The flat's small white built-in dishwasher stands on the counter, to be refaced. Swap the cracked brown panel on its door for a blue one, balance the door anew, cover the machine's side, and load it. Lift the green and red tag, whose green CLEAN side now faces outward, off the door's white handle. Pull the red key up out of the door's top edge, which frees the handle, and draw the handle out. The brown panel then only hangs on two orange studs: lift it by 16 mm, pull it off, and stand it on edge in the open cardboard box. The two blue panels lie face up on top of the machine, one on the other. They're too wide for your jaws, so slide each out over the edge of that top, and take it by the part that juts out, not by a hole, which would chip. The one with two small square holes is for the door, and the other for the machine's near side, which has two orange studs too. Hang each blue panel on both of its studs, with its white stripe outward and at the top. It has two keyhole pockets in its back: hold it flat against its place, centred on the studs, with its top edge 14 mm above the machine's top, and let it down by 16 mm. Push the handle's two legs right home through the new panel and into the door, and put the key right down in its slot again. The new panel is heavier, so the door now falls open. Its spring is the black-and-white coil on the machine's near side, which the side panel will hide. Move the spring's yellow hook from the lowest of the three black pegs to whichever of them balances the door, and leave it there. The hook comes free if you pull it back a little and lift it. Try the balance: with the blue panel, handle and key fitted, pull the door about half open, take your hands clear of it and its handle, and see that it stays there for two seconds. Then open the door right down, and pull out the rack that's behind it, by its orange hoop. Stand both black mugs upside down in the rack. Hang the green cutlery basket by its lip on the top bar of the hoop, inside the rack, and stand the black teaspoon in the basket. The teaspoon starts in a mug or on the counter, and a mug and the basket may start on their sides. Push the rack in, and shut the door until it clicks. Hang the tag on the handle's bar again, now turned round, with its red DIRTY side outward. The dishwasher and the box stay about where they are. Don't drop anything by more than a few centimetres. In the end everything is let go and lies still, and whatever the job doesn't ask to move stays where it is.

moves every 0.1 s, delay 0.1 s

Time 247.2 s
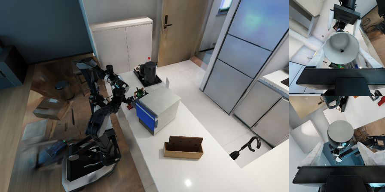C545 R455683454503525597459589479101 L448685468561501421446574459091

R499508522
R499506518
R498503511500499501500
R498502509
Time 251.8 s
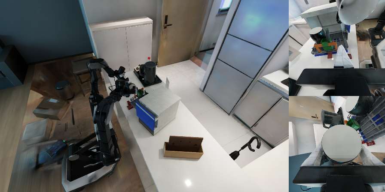C545 R471690467538545581507586449093 L463712493562522425422513439000

R507503500492502491490 L505521519496495511500
R506504499491502492490 L503510509498498505500
R509506497487502488490 L501502502
R511506498485502487490
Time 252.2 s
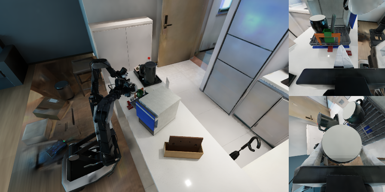C545 R475690466548548573518577438093 L464719498563526427424501435000

R510507499485501487490
R510509500484501487490
R511510500484502488490
R512513501483502489490
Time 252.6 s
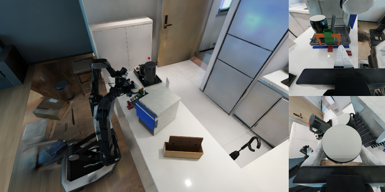C545 R479692465559552562530558424093 L464718498563526427424501435000

R513515501482501489490
R514519502482501489490
R516521503482502489490
R519528504481502490490
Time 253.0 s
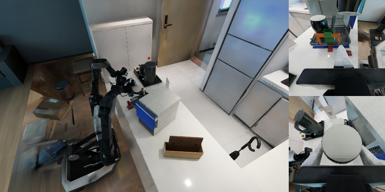C545 R484696465568554550536534413093 L464719499563526427424501435000

R520532505480502491490
R520534503483502494490
R517531502487502496490
R515525501490502497490
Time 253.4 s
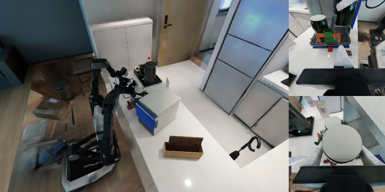C545 R490706467574555538538511408093 L464719499563526427424501435000

R512519501492502497490
R509512499495502498490
R505511498497501499490
R504510497
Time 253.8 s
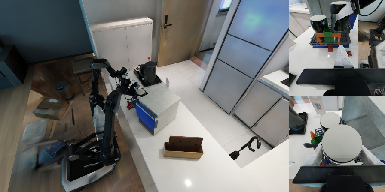C545 R493712468576556533538503407093 L464719499563526427424501435000

R504512496497501500490
R504512496497501500490
R504512497497501499490
R503513497497501499490
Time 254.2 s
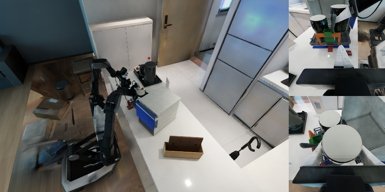C545 R493715469576556533538503407093 L464719499563526427424501435000

R503512497497501500490
R503509496497501500490
R503506496
R503504496
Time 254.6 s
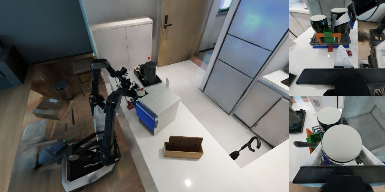C545 R493717469576556532538502407093 L464719499563526427424501435000

R503503497
R503503497
R503503497
R503502497
R501501498
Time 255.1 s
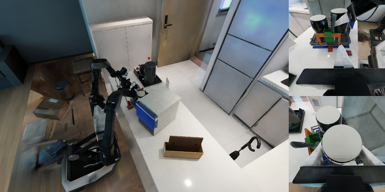C545 R494718468577556531537501407093 L464719499563526427424501435000

hold
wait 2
R500503500
R500506500
R500509500
